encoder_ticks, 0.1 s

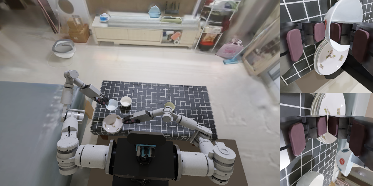R joints 141 -83 19 90 77 -47 57, 372 193 95, -8 85 -53, -5 52 85, 15. L joints -136 -66 102 -75 -68 116 -13, 525 368 130, -11 -56 -82, -17 -80 57, 17. Camera -118 22 1388, 53 3 -84, 7 -100 1
3648,1106,2263,3076,2925,1508,2694,15,498,1292,3207,1193,1272,3365,1896,17

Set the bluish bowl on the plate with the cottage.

3671,1142,2285,3108,2953,1477,2666,15,543,1304,3181,1079,1210,3435,1871,16
